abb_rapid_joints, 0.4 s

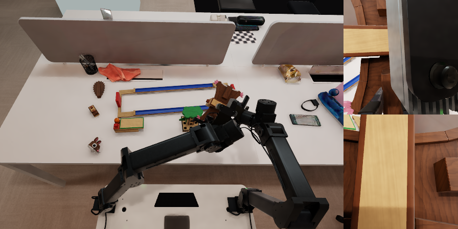R joints -1 70 60 -24 -40 -57, 353 -203 247, 64 63 -44, 76 -44 48, 31. L joints -70 122 130 -59 -45 -24, 283 -146 268, 80 -20 -57, -38 -89 -23, 22. Camera -93 41 915, 53 -2 -85, 0 -100 2
T_ROB_R: MoveAbsJ [-1.4,69.6,59.7,-23.9,-40.0,-57.1], vmax, fine, tool0;
T_ROB_R: g_MoveTo 31.2;
T_ROB_L: MoveAbsJ [-69.7,122.0,130.1,-58.8,-45.4,-24.3], vmax, fine, tool0;
T_ROB_L: g_MoveTo 21.9;

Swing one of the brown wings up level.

T_ROB_R: MoveAbsJ [-1.3,69.8,59.7,-21.8,-38.7,-58.0], vmax, fine, tool0;
T_ROB_R: g_MoveTo 0.0;
T_ROB_L: MoveAbsJ [-69.5,122.3,130.4,-58.3,-45.9,-24.8], vmax, fine, tool0;
T_ROB_L: g_MoveTo 0.0;
